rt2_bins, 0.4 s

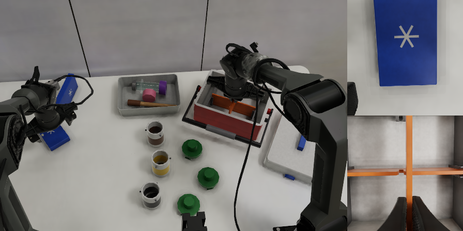R 424 -218 105, 26 -17 -95, -50 -87 2, 4. L 385 324 75, 21 14 -97, 54 -84 0, 86. Camera -211 34 919, 58 -6 -81, -10 -99 0

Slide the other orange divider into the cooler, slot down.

0 127 128 121 127 127 129 255 128 128 128 128 128 128 34
